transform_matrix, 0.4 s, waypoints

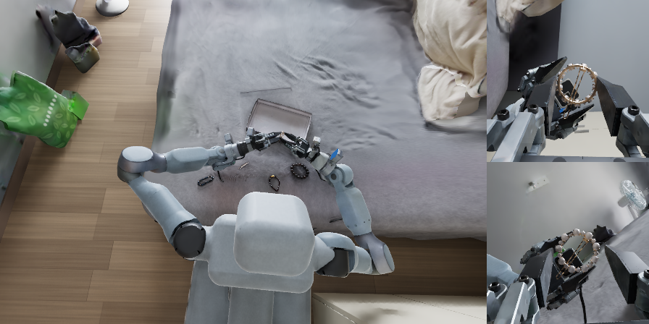R 465 -78 207, 46 87 16, 82 -35 -46, 49. L 468 -62 206, 32 -92 24, 5 28 96, 36. Camera -19 60 1149, 35 2 -94, 9 -100 1
right matrix: 0.348 0.816 0.462 0.465 -0.346 -0.347 0.872 -0.078 0.871 -0.463 0.161 0.207; gripper: 0.049
left matrix: 0.946 0.054 0.321 0.468 0.295 0.275 -0.915 -0.062 -0.138 0.960 0.244 0.206; gripper: 0.036

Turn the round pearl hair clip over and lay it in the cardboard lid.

right matrix: 0.338 0.817 0.467 0.465 -0.347 -0.354 0.869 -0.076 0.875 -0.456 0.163 0.208; gripper: 0.032
left matrix: 0.946 0.053 0.320 0.468 0.295 0.275 -0.915 -0.062 -0.137 0.960 0.245 0.206; gripper: 0.032
